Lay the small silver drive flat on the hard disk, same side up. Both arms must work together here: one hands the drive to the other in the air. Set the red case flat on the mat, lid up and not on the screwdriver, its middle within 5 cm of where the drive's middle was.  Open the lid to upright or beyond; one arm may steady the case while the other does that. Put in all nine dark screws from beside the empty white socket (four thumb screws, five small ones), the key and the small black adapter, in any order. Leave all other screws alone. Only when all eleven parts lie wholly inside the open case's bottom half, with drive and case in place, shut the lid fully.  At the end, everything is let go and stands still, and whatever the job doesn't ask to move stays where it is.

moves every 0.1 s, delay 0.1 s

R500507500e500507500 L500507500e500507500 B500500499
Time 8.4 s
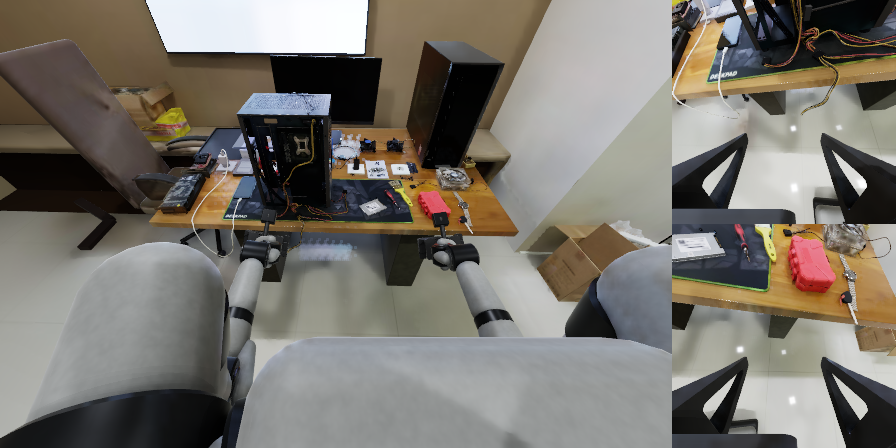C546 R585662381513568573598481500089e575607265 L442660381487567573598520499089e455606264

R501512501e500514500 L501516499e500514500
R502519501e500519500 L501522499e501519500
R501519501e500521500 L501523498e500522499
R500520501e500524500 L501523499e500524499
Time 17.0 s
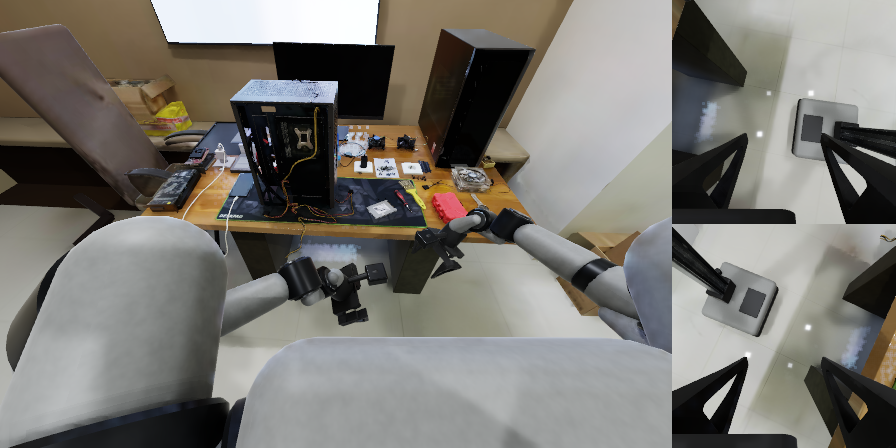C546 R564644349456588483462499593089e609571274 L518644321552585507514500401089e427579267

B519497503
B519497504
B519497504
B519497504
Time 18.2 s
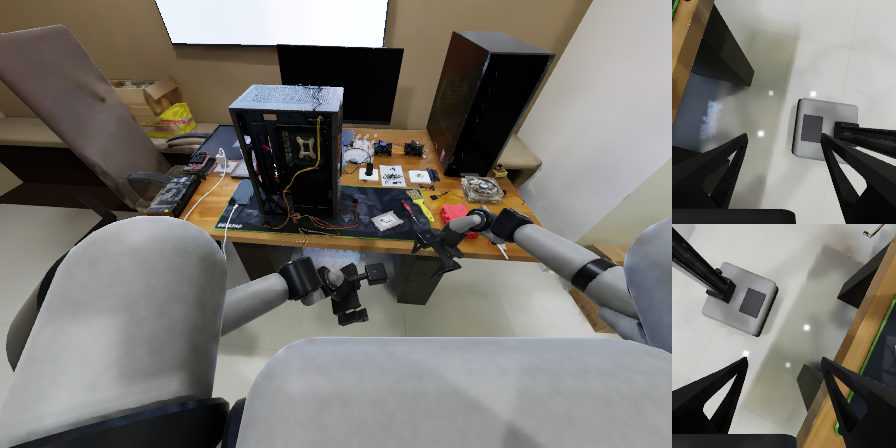C546 R558643349456588483463499593089e604571274 L513644321552585507514500401089e422579267

B519497503
B519497503
B519498504
B519498504
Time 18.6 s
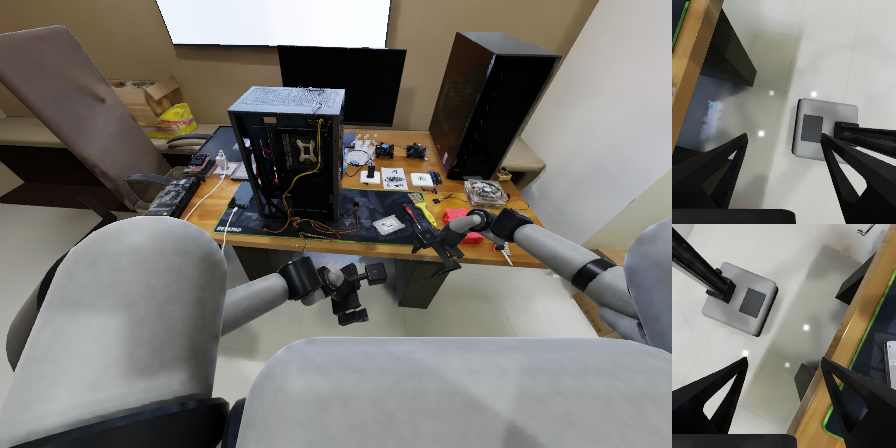C546 R561645350456588482461499592089e608573276 L516645321552585508515500401089e426580266

B519498504
B519497504
B519497504
B519497504
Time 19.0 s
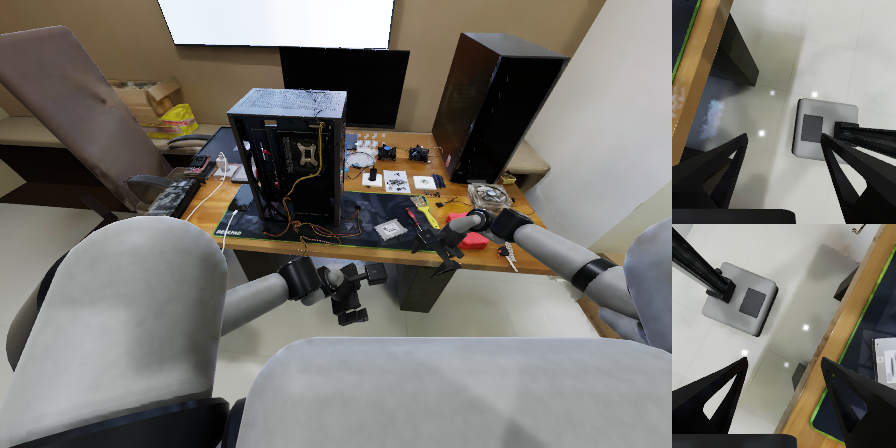C546 R562643350455588483464499593089e607571275 L517643322552585507513500401089e425578270

B519497504
B519498504
B519498504
B519498504
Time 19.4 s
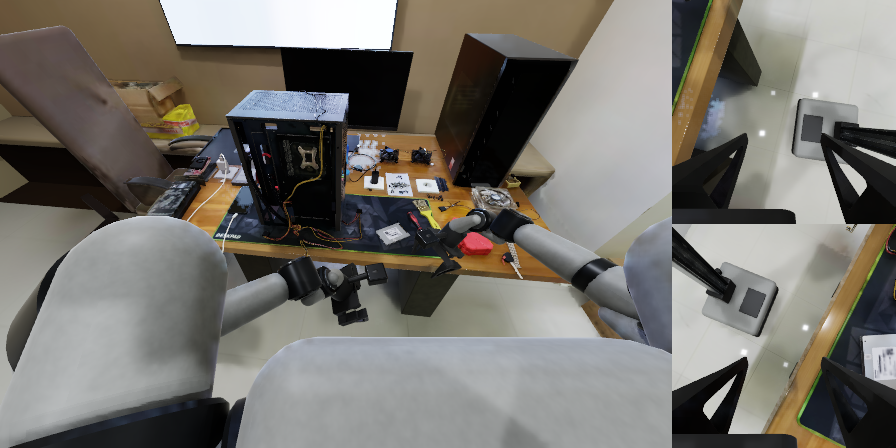C545 R561644350456588483463499593089e607572275 L516645321552585507514500401089e425579268

B519497503
B519497503
B519498504
B519498504
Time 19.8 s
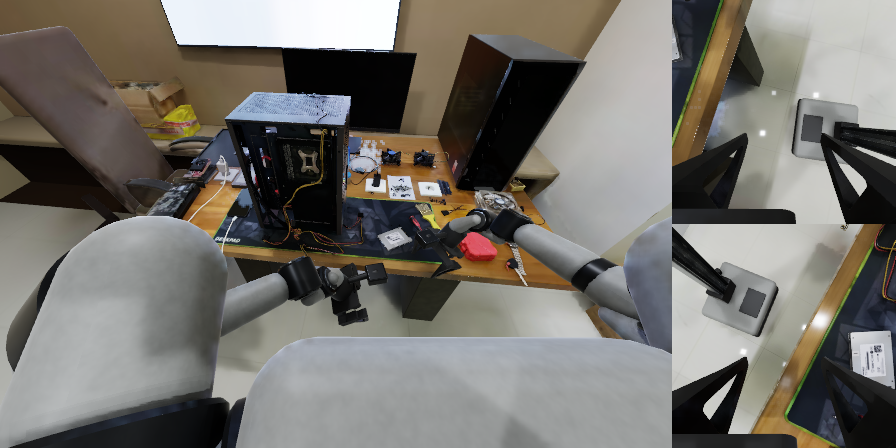C546 R560645346455588483464499593089e605573270 L514645318552585507513500401089e423580265

B519498504
B519498504
B519498504
B519498504
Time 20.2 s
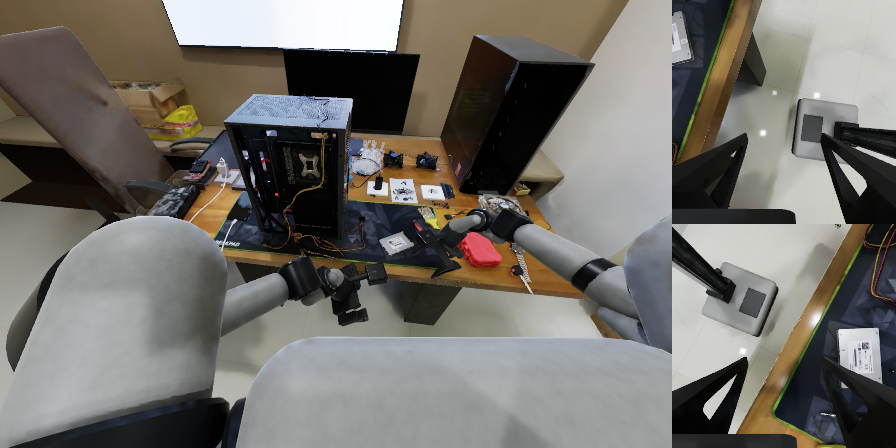C547 R562647347456588483462499593089e608575272 L517647318552585507514500401089e426582265

B519498503
B519498504
B519498504
B519498504
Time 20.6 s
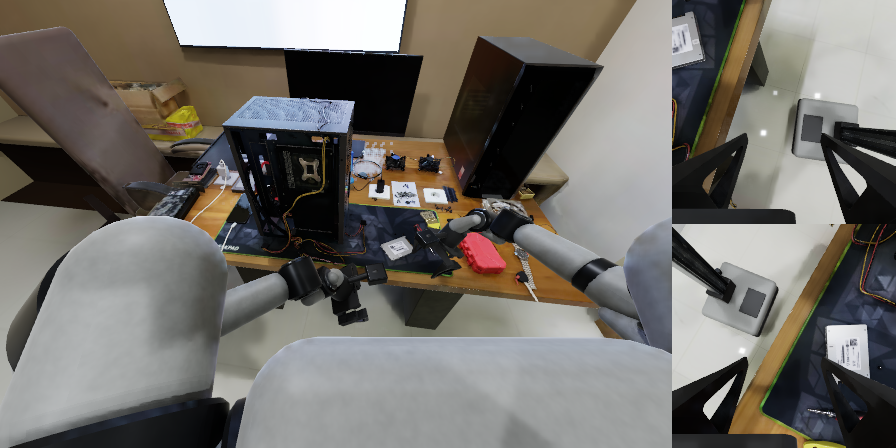C546 R561645350455588483463499593089e606573275 L515645321552585507513500401089e424580268

B519498504
B519498504
B519498503
B519498503
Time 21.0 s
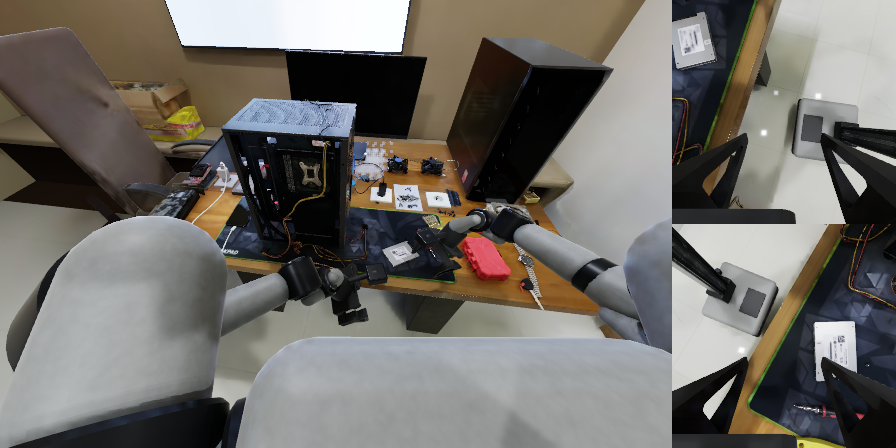C546 R564646349456588483463499593089e610574274 L519646320552585507514500401089e428581267

B520499504
B520499504
B520499504
B519499504
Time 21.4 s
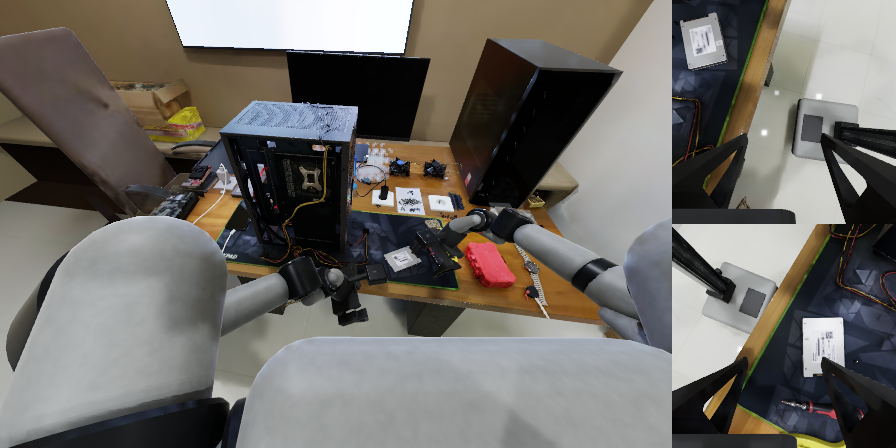C546 R561643349456588483463499593089e606571274 L515643320552585507514500401089e424578267

B519499503
B519499504
B519500504
B519500504
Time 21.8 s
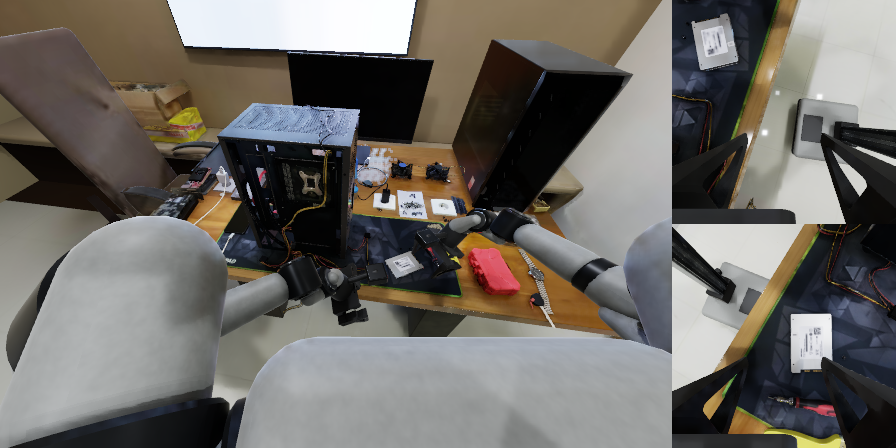C547 R564649348455588483464499593089e608576273 L518649320552585506512500401089e426584268

B519500504
B519500504
B519499504
B520499503
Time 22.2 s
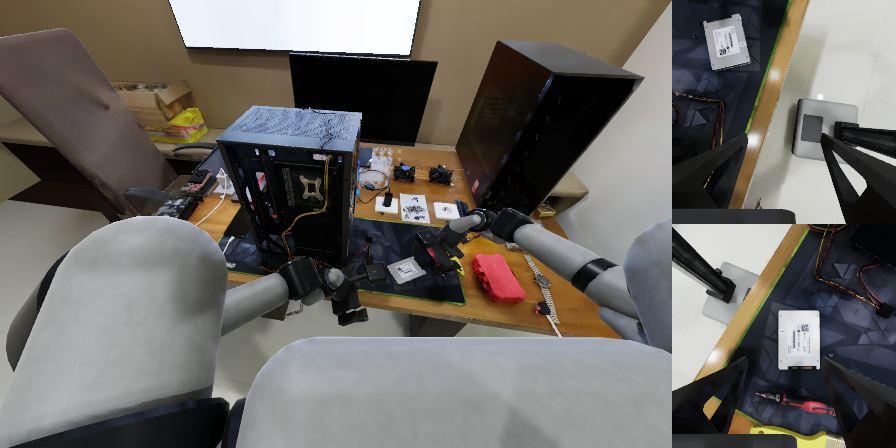C546 R569645346456588482462499593089e615573271 L524646317552585507514500401089e433581264

B520499503
B520500504
B519500504
B519500504
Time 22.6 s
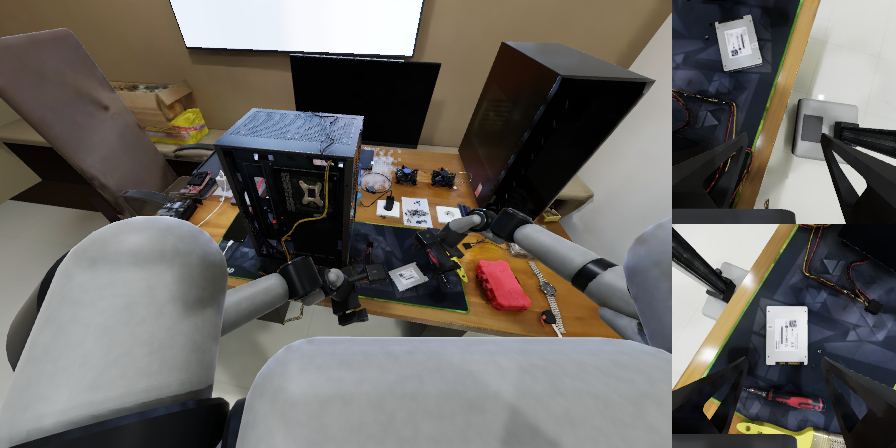C546 R560646346455588483463499593089e606574271 L515647318552585507513500401089e423581265

B514500503
B509500501
B505501501
hold
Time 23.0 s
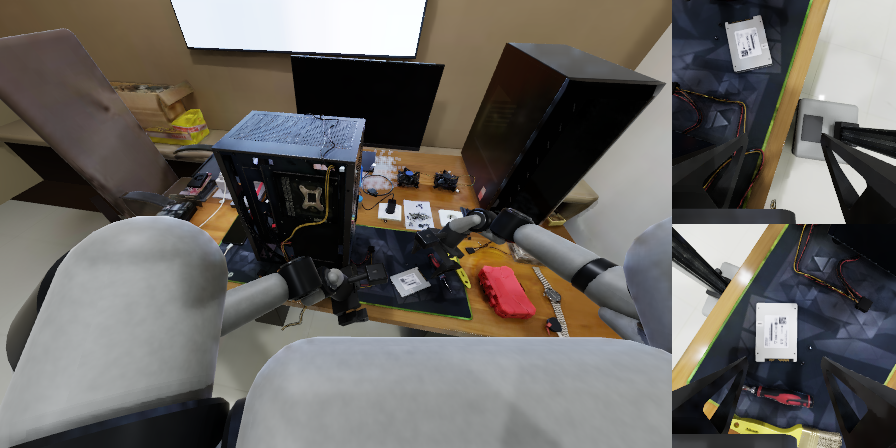C545 R563643346455588483463499593089e608571271 L518643318552585507514500401089e426578264

hold
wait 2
R500510495
R500519490500501500500
R500525488
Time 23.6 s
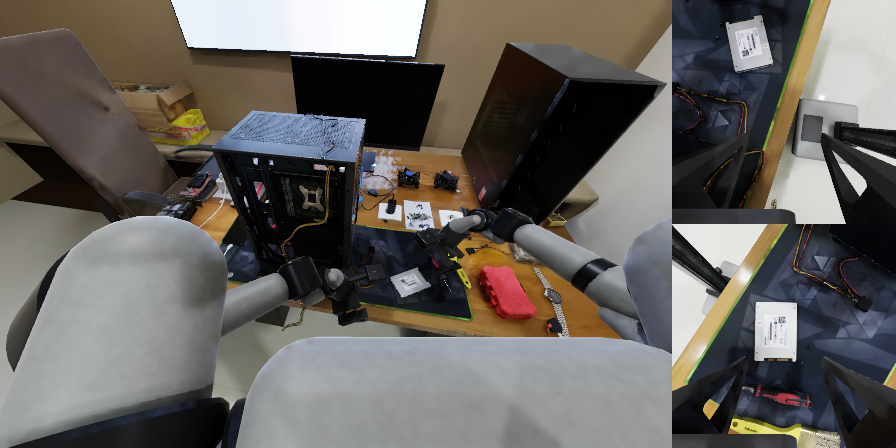C545 R563644346456588483462499593089e608571271 L518643318552585507514500401089e426578264

R501528487
R500525493
R497521498
R495512499
